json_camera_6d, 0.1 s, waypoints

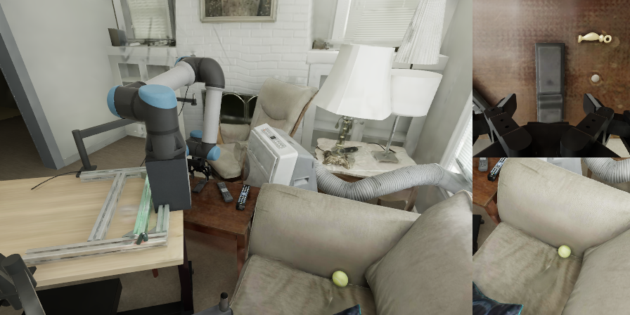R -219 129 1468, -1 90 44, -95 -14 27, 85. Camera 866, 0 -88 -48
{"arm": {"position": [-0.219, 0.129, 1.468], "rotation": [-0.305, 0.419, -0.855, -0.952, -0.143, 0.270], "gripper": 0.085}}

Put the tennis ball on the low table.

{"arm": {"position": [-0.218, 0.125, 1.467], "rotation": [-0.309, 0.417, -0.855, -0.951, -0.144, 0.273], "gripper": 0.085}}
